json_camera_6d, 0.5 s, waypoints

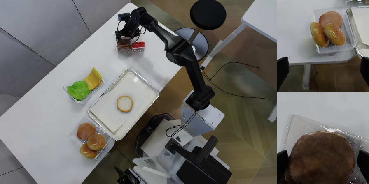R -87 -343 810, -41 10 91, 83 -38 41, 99. L -124 358 520, -60 -36 71, 69 -69 23, 100. Camera 759, 1 -24 -97
{"right": {"position": [-0.087, -0.343, 0.810], "rotation": [-0.383, -0.921, -0.072, 0.829, -0.377, 0.414], "gripper": 0.099}, "left": {"position": [-0.124, 0.358, 0.520], "rotation": [-0.406, -0.625, -0.667, 0.685, -0.691, 0.230], "gripper": 0.100}}

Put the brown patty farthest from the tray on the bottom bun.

{"right": {"position": [-0.089, -0.344, 0.813], "rotation": [-0.384, -0.920, -0.075, 0.827, -0.379, 0.415], "gripper": 0.100}, "left": {"position": [-0.124, 0.358, 0.520], "rotation": [-0.406, -0.625, -0.667, 0.685, -0.691, 0.230], "gripper": 0.100}}
